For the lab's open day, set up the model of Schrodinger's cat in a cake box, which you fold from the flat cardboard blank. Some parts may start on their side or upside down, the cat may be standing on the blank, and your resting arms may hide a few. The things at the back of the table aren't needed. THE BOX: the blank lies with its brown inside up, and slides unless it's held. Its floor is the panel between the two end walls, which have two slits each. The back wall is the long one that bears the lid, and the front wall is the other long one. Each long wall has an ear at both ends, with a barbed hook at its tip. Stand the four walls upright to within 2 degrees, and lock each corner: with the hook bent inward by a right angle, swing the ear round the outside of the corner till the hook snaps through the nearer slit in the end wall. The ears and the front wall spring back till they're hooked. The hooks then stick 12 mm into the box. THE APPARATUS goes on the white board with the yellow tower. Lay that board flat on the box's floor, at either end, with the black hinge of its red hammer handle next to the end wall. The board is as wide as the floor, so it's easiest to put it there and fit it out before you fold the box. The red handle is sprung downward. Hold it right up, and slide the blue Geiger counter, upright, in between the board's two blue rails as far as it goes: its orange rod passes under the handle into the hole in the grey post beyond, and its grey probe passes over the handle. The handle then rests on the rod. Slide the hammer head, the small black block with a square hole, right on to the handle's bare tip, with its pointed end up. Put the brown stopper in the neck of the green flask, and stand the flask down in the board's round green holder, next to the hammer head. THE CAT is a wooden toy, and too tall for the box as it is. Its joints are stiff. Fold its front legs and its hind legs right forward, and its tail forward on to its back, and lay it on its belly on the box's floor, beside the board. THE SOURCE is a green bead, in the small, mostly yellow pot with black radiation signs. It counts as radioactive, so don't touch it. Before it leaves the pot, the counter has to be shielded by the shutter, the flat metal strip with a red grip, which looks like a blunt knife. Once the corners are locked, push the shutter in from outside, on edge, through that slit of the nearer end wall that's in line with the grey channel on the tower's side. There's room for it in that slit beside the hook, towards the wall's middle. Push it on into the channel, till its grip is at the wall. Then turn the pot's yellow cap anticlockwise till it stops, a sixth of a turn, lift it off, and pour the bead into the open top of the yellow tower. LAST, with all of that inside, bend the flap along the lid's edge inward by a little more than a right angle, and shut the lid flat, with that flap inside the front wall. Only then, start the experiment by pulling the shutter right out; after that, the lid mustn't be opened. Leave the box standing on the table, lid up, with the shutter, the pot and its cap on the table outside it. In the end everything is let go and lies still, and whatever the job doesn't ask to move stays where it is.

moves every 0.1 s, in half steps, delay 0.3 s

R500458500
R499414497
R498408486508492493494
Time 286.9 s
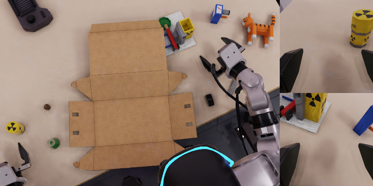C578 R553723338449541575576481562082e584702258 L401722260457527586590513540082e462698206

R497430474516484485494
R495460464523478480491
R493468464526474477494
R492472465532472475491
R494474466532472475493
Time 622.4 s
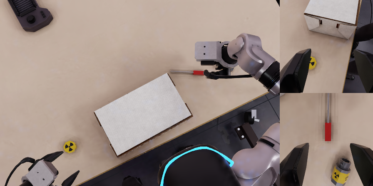C578 R547716319467594498506504600058e585664283 L455696252560559555568499427060e456666190

R505474504
R505474504 Le498484504
R505480503 Le498482504
R503486504
R503490504 L498496504
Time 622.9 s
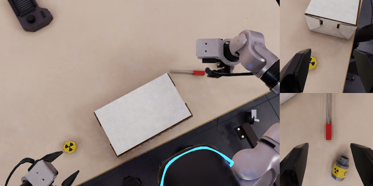C578 R547712319466594497506505600059e585662283 L455696252559559555569499427060e456666190

R503490504
R503492504
R503492504
R501494503
R501496503
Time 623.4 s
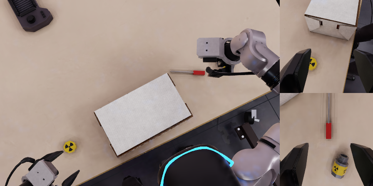C578 R547710319466594497506505600059e586661283 L456696252560558555568499427060e456664190

hold
hold
hold
hold
hold
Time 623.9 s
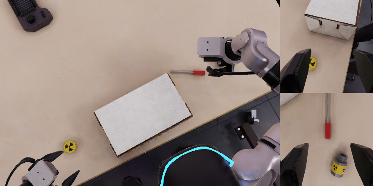C578 R547710319466594498506505600059e586661282 L456696252560559555568499427060e456664190

hold
hold
hold
hold
hold
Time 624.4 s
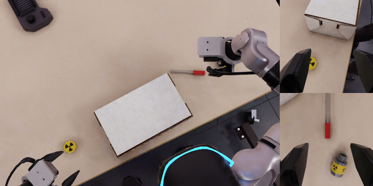C578 R547710319466594498506505600059e586661282 L456696252560559555568499427060e456664190

hold
hold
hold
hold
hold
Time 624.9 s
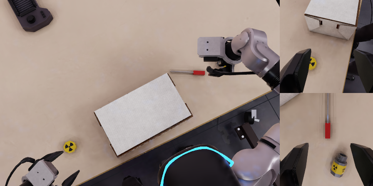C578 R547710319466594498506505600059e586661282 L456696252560559555568499427060e456664190

done
